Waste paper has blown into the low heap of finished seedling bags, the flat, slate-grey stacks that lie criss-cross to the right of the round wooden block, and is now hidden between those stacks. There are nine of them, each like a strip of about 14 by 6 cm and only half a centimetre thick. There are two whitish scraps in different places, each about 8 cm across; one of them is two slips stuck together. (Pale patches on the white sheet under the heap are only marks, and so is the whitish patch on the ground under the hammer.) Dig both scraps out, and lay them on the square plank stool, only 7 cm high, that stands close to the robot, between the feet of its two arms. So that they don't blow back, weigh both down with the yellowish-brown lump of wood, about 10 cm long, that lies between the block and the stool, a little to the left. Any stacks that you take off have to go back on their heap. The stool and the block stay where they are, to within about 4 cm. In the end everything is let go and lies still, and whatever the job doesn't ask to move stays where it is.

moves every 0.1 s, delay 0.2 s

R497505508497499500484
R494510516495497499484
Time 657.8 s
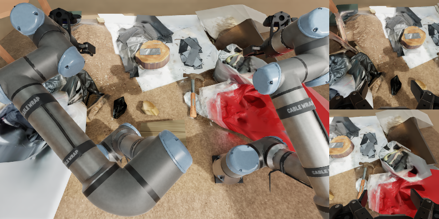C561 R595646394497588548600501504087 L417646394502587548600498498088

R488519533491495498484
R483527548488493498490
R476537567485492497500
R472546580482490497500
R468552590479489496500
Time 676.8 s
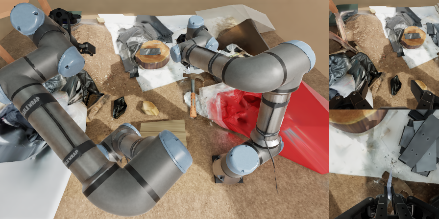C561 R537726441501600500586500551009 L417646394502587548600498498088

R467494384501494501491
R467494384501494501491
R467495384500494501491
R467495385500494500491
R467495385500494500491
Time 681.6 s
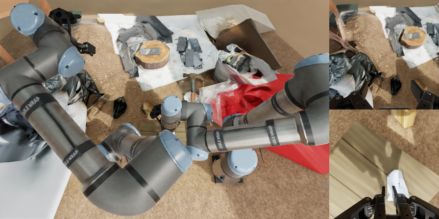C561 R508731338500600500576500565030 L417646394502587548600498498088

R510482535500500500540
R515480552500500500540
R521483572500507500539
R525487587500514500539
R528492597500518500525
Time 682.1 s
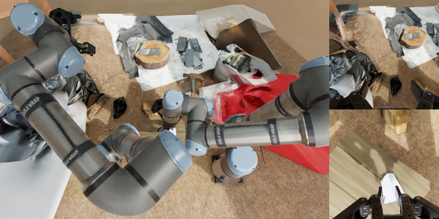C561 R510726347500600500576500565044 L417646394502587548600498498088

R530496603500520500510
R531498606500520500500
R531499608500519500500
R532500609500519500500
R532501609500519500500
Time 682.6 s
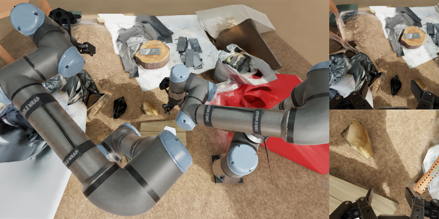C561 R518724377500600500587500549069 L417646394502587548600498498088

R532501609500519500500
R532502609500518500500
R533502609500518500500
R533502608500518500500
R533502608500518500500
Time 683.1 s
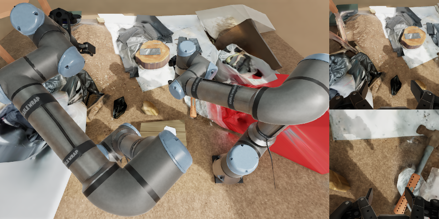C561 R526723410500600500595500531069 L417646394502587548600498498088

R533502608499518500500
R532502608499519500500
R532502608499519500500
R532507608500520500500
R532512607500522500500
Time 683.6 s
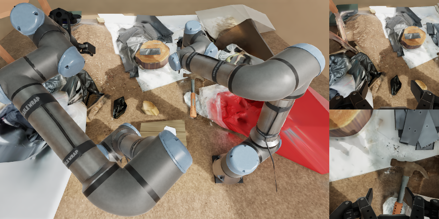C561 R535723442500600500599500513069 L417646394502587548600498498088

R530524599500517500500
R528535592500512500500
R523543575500507500500
R518548560500504500500
R513544543
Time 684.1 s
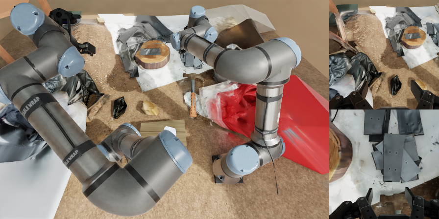C561 R543729473500600500600500495069 L417646394502587548600498498088

R509538531
R506527519
R503518511
R502510506
R501506503
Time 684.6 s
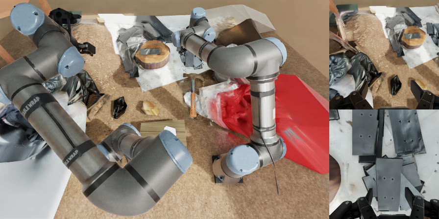C561 R546740483500600500600500493069 L417646394502587548600498498088

R500504502
R500503501
hold
hold
hold
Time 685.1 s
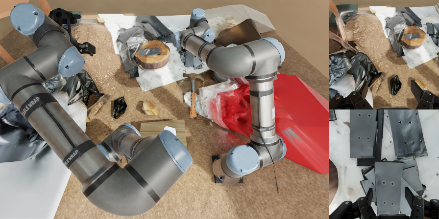C561 R547741484500600500600500493069 L417646394502587548600498498088

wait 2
R500500499
R500501499
hold
R501502499499501500500
R501502500
R501503500
R501503500
R500504500
R500504500
R500504500
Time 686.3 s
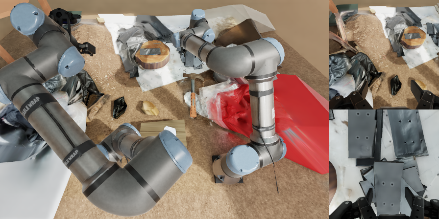C561 R547742484500600500600500493069 L417646394502587548600498498088

R500505500
R500505500
R500505500
R500506499
R500506499
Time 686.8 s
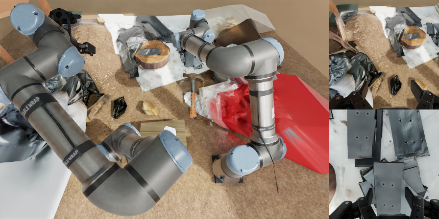C561 R547743484500600500600500493069 L417646394502587548600498498088

R500506499
R500506500
R500506500
R500506500
R500505499
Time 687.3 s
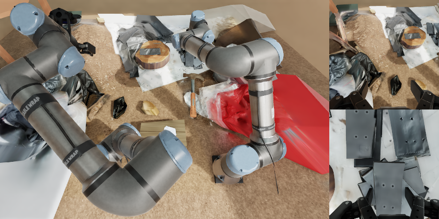C561 R547744484500600500600500493069 L417646394502587548600498498088

R500505499
R500506499
R500506499
R500500500
R500500500
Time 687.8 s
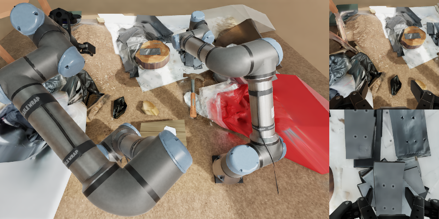C561 R547745485500600500600500493069 L417646394502587548600498498088

R500499500
hold
R500499500500500500471
R500499500500500500471
R500499500500500500471
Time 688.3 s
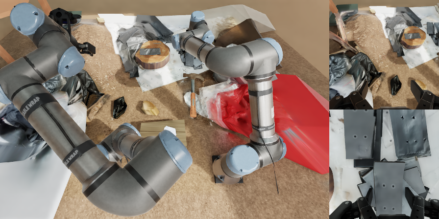C561 R547745485500600500600500493070 L417646394502587548600498498088

hold
R500500499500500500481
R500501499500500500486
R500501499500500500486
R500501499500500500486
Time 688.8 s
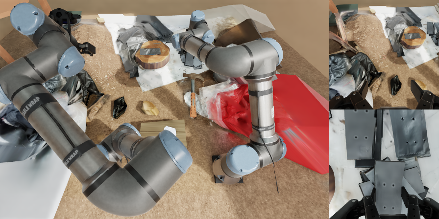C561 R546744485499600500600501493054 L417646394502587548600498498088

R500501499
R500500499
hold
R500491499
R500481499
R501474504
R500468510
R500472519500479500490
R501478526500457499490
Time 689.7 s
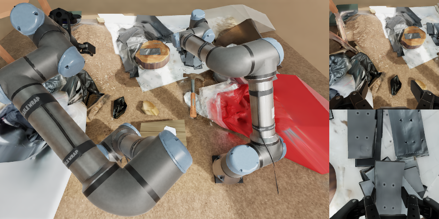C561 R547741485500600500600500492053 L417646394502587548600498498088

R501486532500443499490
R502495537500435499490
R502498540500433500490
R502500542500433500490
R502501543500433500490
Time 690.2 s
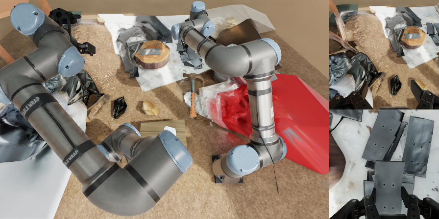C561 R547735494500600500592500540053 L417646394502587548600498498088

R502502543500433500490
R502504541500430500490
R502507538500426500490
R502515532500443500490
R501522527500460500490
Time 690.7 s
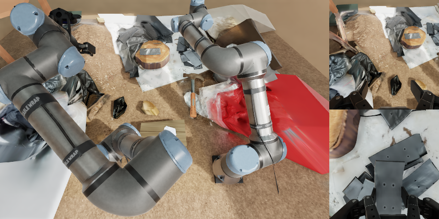C561 R547736507500600500543500590053 L417646394502587548600498498088

R501526519500477500490
R501527512500488500490
R501521507500495500490
R500514504
R500508502
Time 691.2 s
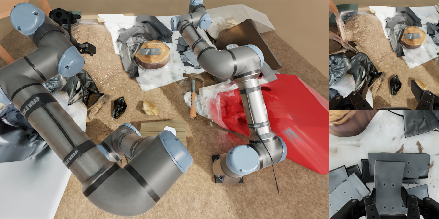C561 R547742513500600500510500599053 L417646394502587548600498498088

R500504501
R500502501
hold
hold
hold
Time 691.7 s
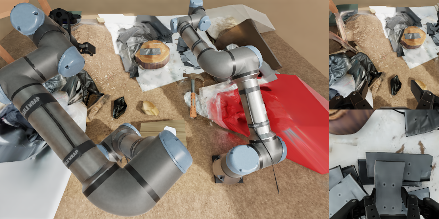C561 R547744513500600500510500600053 L417646394502587548600498498088

hold
hold
R500500500500500500519
R500500500500500500519
R500499500500500500519
R500499500500500500519
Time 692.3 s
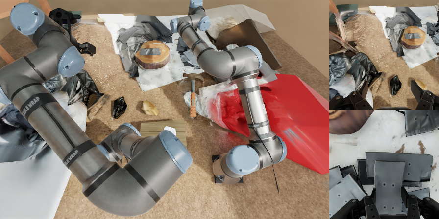C561 R547745514500600500510500600053 L417646394502587548600498498088

R500491495500500500512
R501483491
R501479481500509500500
R501476473500518500500
R501481464501535500500
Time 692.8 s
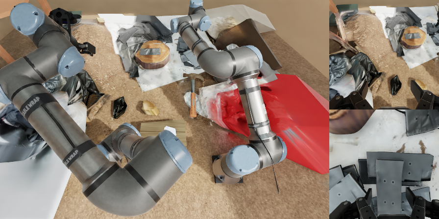C561 R547743512500600499510501599072 L417646394502587548600498498088

R501486456501550500500
R502492452501563500500
R502496449500572500500
R502503451500560500500
R501508453500546500500
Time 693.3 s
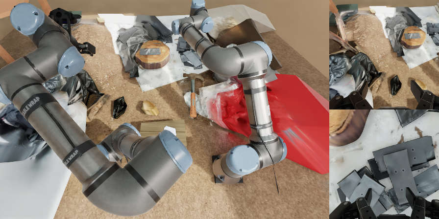C561 R548739500500600500554500584072 L417646394502587548600498498088

R501513462500529500500
R500516470500516500500
R499512480501508500500
R499508488501504500500
R498504493
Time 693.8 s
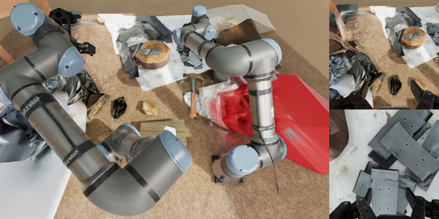C561 R549742489500600499582500558072 L417646394502587548600498498088

R499501497
R499499498
R499499499
R499498500
R499499500
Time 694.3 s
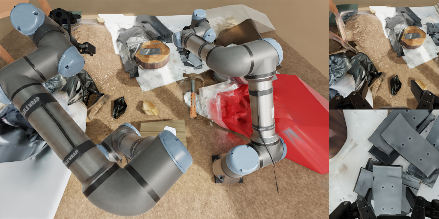C561 R549744487500600500583500556072 L417646394502587548600498498088

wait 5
R500502500
R500502500
R500503500
R500504499
R500505499
R500506499
R500506499
R500507499
R500507499
